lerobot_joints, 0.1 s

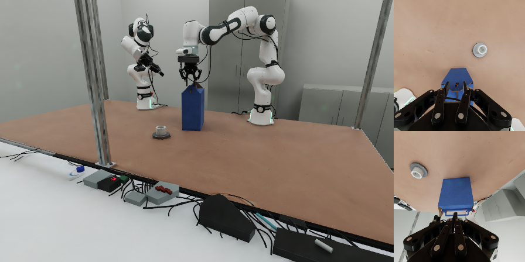R joints 30 -21 5 -141 64 125 76, 313 -111 353, -17 75 -64, -98 -22 0, 0. L joints -13 -2 -31 -115 -1 113 -61, 396 151 308, -1 -2 -100, 31 -95 1, 42. Camera 1665 804 487, -85 -41 -32, -43 90 0
{"right_j1.pos": 29.9, "right_j2.pos": -20.6, "right_j3.pos": 5.4, "right_j4.pos": -141.2, "right_j5.pos": 64.0, "right_j6.pos": 124.8, "right_j7.pos": 75.8, "right_grip.pos": 0, "left_j1.pos": -13.2, "left_j2.pos": -1.6, "left_j3.pos": -31.0, "left_j4.pos": -114.9, "left_j5.pos": -1.5, "left_j6.pos": 113.1, "left_j7.pos": -60.8, "left_grip.pos": 48}

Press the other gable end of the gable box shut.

{"right_j1.pos": 29.9, "right_j2.pos": -20.6, "right_j3.pos": 5.4, "right_j4.pos": -141.2, "right_j5.pos": 64.0, "right_j6.pos": 124.9, "right_j7.pos": 75.8, "right_grip.pos": 0, "left_j1.pos": -13.2, "left_j2.pos": 0.2, "left_j3.pos": -31.0, "left_j4.pos": -113.8, "left_j5.pos": 1.2, "left_j6.pos": 113.6, "left_j7.pos": -61.4, "left_grip.pos": 48}
